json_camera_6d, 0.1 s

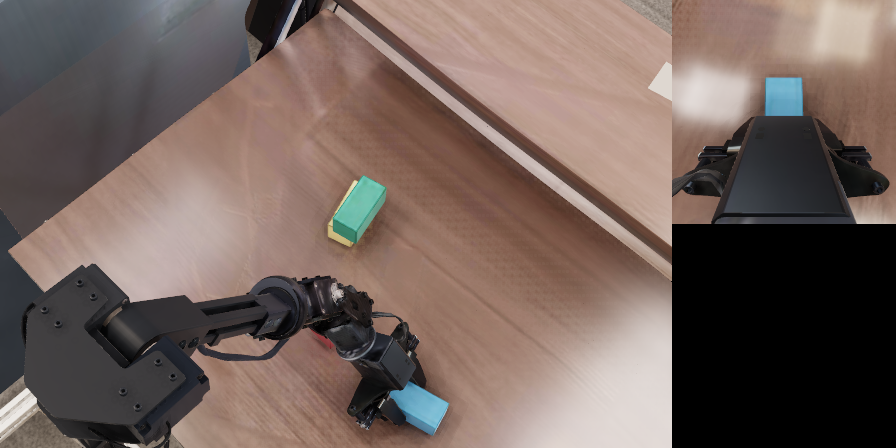R 64 165 824, 49 64 59, -51 76 -40, 28. Camera 829, 0 -45 -89
{"arm": {"position": [0.064, 0.165, 0.824], "rotation": [0.708, 0.109, -0.698, -0.511, 0.762, -0.399], "gripper": 0.028}}

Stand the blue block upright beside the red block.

{"arm": {"position": [0.063, 0.163, 0.825], "rotation": [0.708, 0.112, -0.698, -0.509, 0.765, -0.394], "gripper": 0.019}}
